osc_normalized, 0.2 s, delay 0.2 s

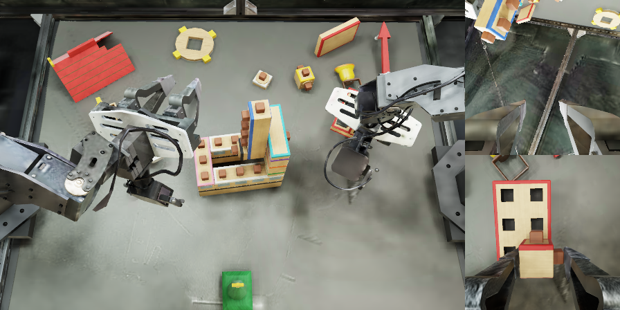R 103 -227 89, 23 -10 -97, -44 -90 -1, 42. L 58 82 304, 82 -44 -37, 31 88 -35, 36. Camera -267 12 839, 38 0 -92, 1 -100 0

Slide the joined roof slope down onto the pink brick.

[0.018, -0.051, 0.051, -0.015, -0.003, -0.046, 1.00, 0.008, 0.000, -0.001, 0.000, 0.000, 0.000, -0.32]
